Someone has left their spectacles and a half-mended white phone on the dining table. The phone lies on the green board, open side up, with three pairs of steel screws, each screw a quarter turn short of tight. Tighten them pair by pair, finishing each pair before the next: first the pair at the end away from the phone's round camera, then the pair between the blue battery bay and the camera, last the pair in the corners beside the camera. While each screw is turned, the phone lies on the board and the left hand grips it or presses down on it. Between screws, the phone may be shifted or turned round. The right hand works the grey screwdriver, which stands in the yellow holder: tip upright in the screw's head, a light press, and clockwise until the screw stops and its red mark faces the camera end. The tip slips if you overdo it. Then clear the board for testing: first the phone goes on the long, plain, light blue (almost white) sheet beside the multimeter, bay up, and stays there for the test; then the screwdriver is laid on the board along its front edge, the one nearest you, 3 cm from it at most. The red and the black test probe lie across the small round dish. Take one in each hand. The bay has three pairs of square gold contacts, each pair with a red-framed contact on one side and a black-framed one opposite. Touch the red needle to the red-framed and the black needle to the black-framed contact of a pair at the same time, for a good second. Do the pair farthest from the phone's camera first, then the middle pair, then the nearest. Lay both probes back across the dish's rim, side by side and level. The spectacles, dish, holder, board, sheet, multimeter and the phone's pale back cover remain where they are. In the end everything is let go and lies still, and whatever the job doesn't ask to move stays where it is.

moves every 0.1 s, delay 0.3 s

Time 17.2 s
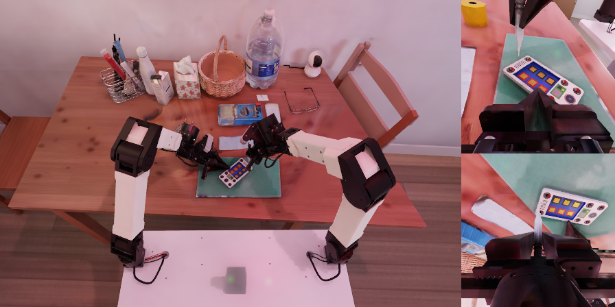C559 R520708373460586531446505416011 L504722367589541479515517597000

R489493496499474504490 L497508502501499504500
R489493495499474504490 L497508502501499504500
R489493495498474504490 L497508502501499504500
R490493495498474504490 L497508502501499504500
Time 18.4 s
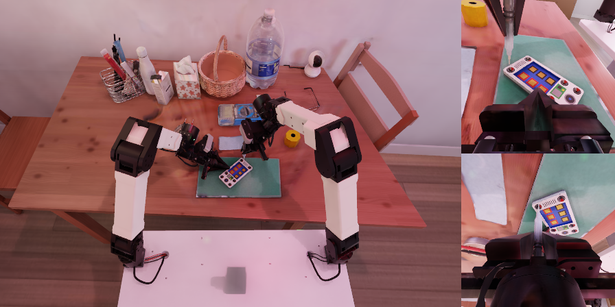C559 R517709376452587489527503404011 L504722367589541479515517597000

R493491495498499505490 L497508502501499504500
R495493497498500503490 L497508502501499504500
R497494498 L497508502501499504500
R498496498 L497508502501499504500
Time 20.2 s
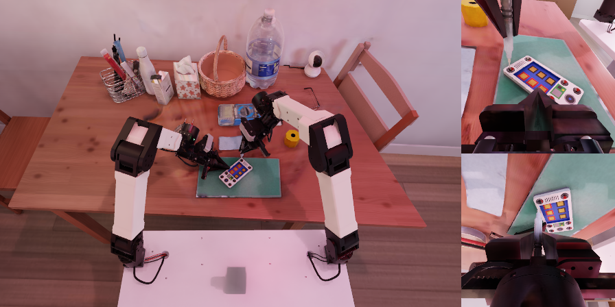C559 R515709376449583478542502409011 L504722367589541479515517597000

R502506501 L497508502501499504500
R502505502 L497508502501498504500
R502504502 L497508502501499504500
R501504502 L497508502501499504500
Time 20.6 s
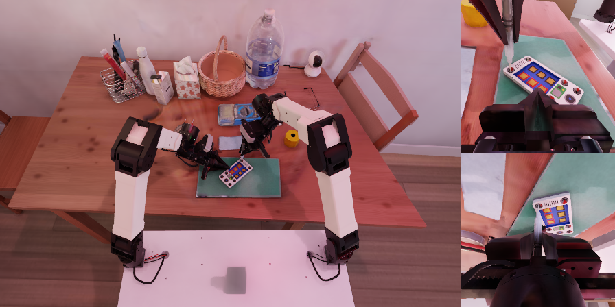C559 R515711376449583478542501409011 L504722367589541479515517597000

R501504502 L497508502500499504500
R501504502 L497508502501499504500
R501503502 L497508502501499504500
R502503501 L497508502501499504500
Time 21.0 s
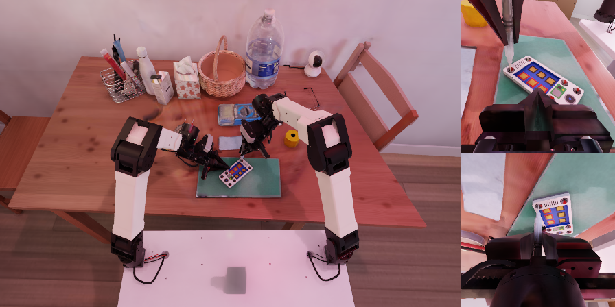C559 R515712376449583478542501409011 L504722367589541479515517597000

R502502501 L497508502501499504500
R501502501 L497508502501499504500
R501502501 L497508502501499504500
R501502501 L497508502501499504500
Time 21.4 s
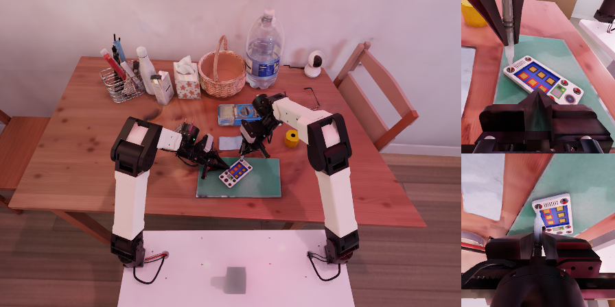C559 R515712376448582477542501409011 L504722367589541479515518597000

R501502501 L497508502501499504500
R501502501 L497508502501499504500
R501502501501508499490 L497508502501499504500
R500502501501517498490 L497508502501499504500
R500502502501523498490 L497508502501499504500
R501502503500524498490 L497508502501499504500
R501502503499525498490 L497508502501499504500
R501502503499525498490 L497508502501499504500
R501502503499525498490 L497508502501499504500
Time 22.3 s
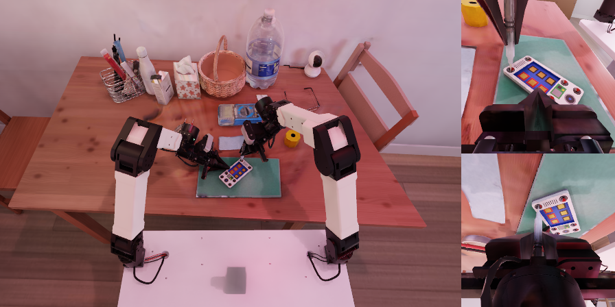C559 R515712376444582489524503403011 L504722367589542479515518597000

R501502503499525498490 L497508502501499504500
R501502503499526498490 L497508502501499504500
R502502502499526498490 L497508502501499504500
R502502502499526498490 L497508502501499504500
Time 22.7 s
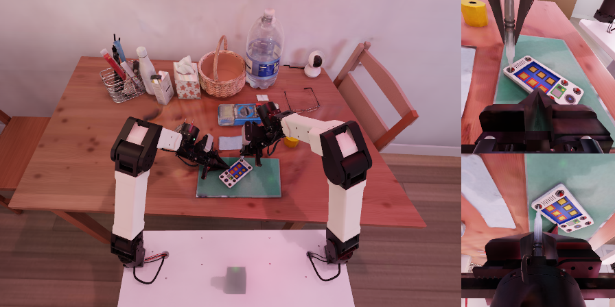C559 R515712376444583505495502400011 L504722367589542479515518597000

R502502502499526498490 L497508502501499504500
R502502502499526498490 L497508502501499504500
R503502502499526499490 L497508502501498504500
R503502501499525499490 L497508502501499504500
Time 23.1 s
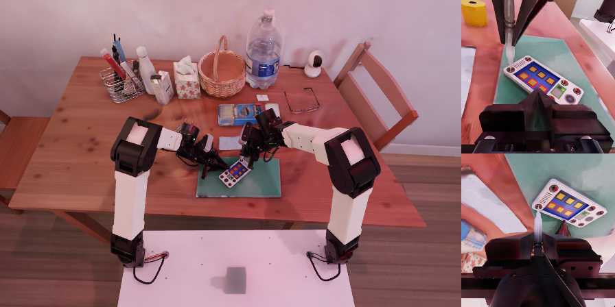C559 R515712376449583521466502406011 L504722367588542479515518597000

R503501501499525499490 L497508502501499504500
R503502501499526499490 L497508502501499504500
R503502500499526500490 L497508502501499504500
R503502500499526500490 L497508502501499504500
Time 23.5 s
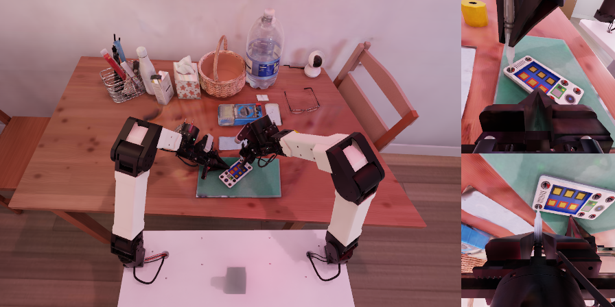C559 R514712376458584535440503420011 L504722367589542479515517597000

R504502500499526500490 L497508502501499504500
R504502500499525500490 L497508502501499504500
R504502499499525500490 L497508502501499504500
R503501500499522500490 L497508502501499504500
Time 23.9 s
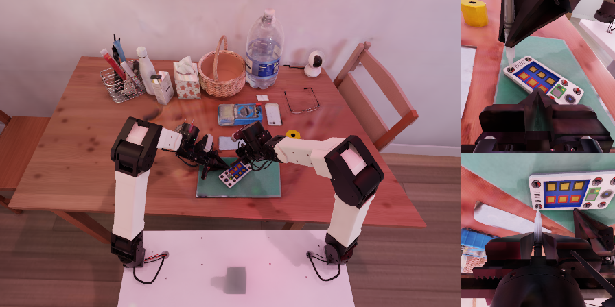C559 R514712376471584546419504442011 L504722367589542479515518597000

R503501500499519500490 L497508502501499504500
R503493501499514501490 L497508502501499504500
R503484501499509501490 L497508502501499504500
R502483499499497500490 L497508502501499504500
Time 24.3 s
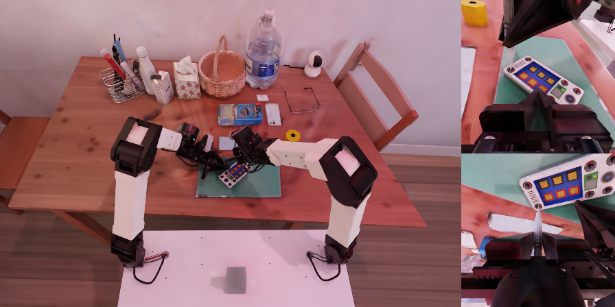C559 R513712376485584553406505466011 L504722367588542479515518597000

R500484497500486500490 L497508502501499504500
R497489495500479501490 L497508502501499504500
R494492492500476502490 L497508502501499504500
R492493490500475502490 L497508502501499504500
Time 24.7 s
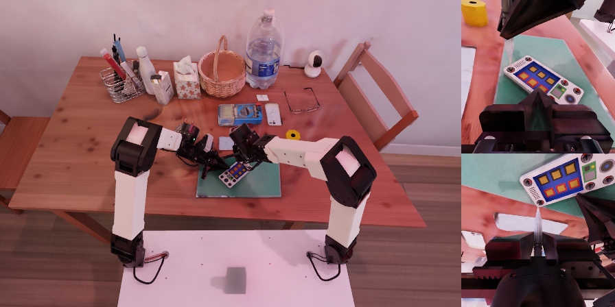C559 R514709376488584552405505470011 L504722367588542479515518597000

R491493488501475502490 L497508502501499504500
R491493486501475502490 L497508502501499504500
R491493485501476502490 L497508502501499504500
R490493484500475503490 L497508502501499504500
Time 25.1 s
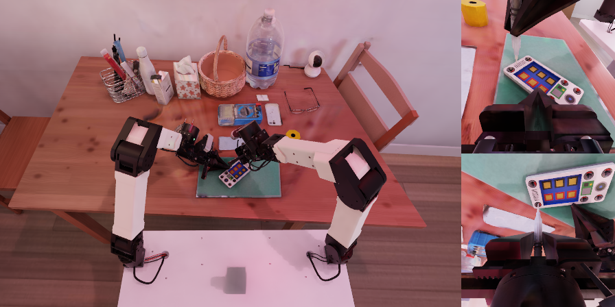C559 R514708373475585546416504445011 L504722367588542479515518597000

R490493483500475503490 L497508502501499504500
R491493481500475502490 L497508502501499504500
R491494480500475502490 L497508502501499504500
R491494480500475502490 L497508502501499504500
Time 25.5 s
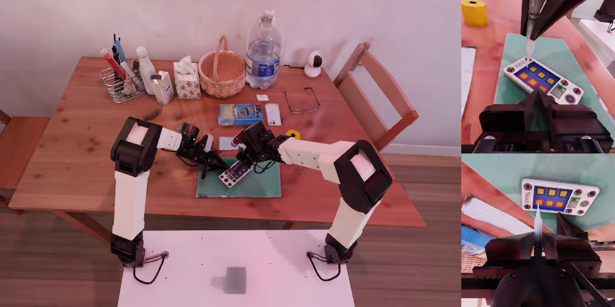C559 R513708369462585536436504424011 L504722367588542479515518597000

R492494480499475502490 L497508502501499504500
R492494480499475502490 L497508502501499504500
R492495481499477502490 L497508502501499504500
R494495486499484502490 L497508502501499504500
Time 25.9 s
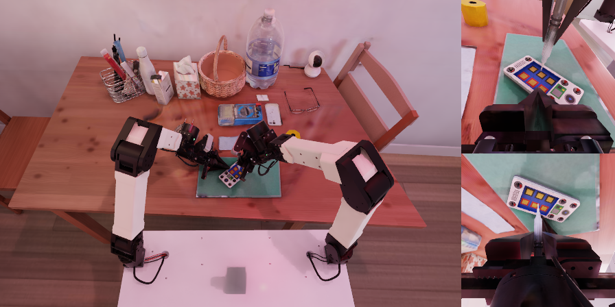C559 R511708363453585524461504408011 L504722367588542479515517597000

R495494487499485503490 L497508502501499504500
R495494488499484503490 L497508502501499504500
R495494488498484502490 L497508502501499504500
R495494487498482502490 L497508502501499504500
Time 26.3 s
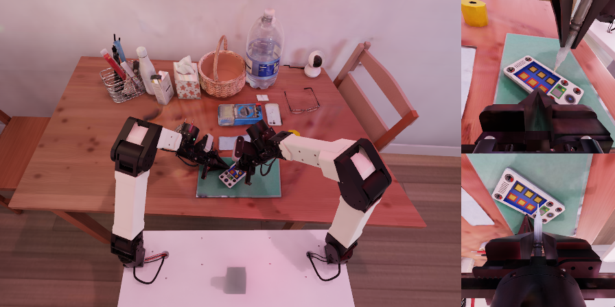C559 R510708359449585512484504401011 L504722367588542479515517597000

R496494486498479502490 L497508502501499504500
R497494489498484503490 L497508502501499504500
R498495490498483503490 L497508502501499504500
R497496490498480502490 L497508502501499504500
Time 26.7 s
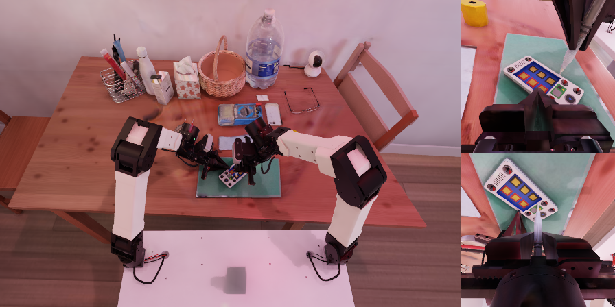C559 R509708357448585501504503400011 L504722367588542479515517597000

R497496490498485502490 L497508502501499504500
R498494491498493503490 L497508502501499504500
R498493494498498503490 L497508502501499504500
R498493495497499503490 L497508502501499504500
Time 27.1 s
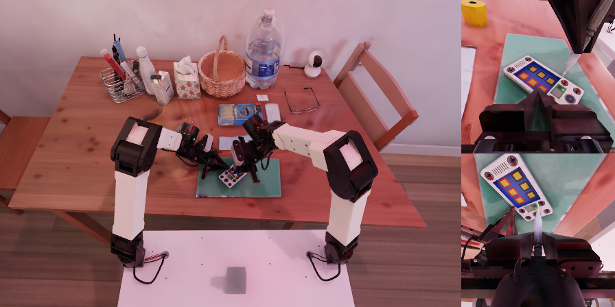C559 R508709356449585490525503403011 L504722367588542479515517597000

R498493495497499503490 L497508502501499504500
R497493495498500503490 L497508502501499504500
R498494496 L497508502501499504500
R498496498 L497508502501499504500
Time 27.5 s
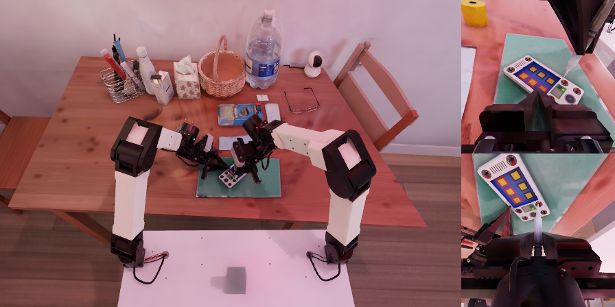C559 R508709355449585488528503404011 L504722367588542479515517597000

R499498498 L497508502501499504500
L497508502501499504500
L497508502501498504500
L497508502501498504500
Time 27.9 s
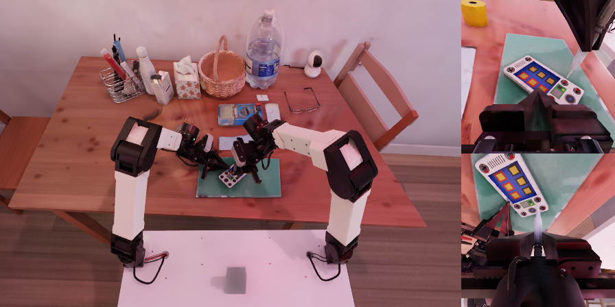C559 R508707354447584487529503404011 L504722367588542479515517597000

L497508502501499504500
L497508502501499504500
L497508502500499504500
R500501502498493501490 L497508502501499504500
